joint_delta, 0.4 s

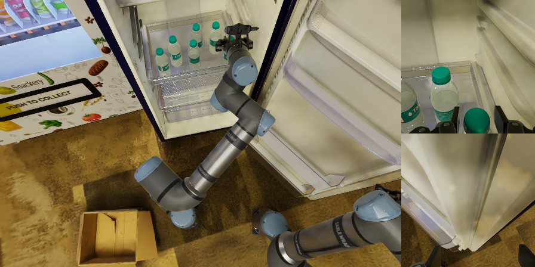R joints -139 -75 -44 -131 111 -45, 142 -443 726, 49 -1 -87, -1 -100 0, 88. L joints 51 -82 58 -111 -51 -31, 684 51 675, 82 14 -55, 15 -99 -2, 43. Camera 31 78 1490, 30 7 -95, 9 -100 -5

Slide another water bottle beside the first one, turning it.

L531539418524465537499
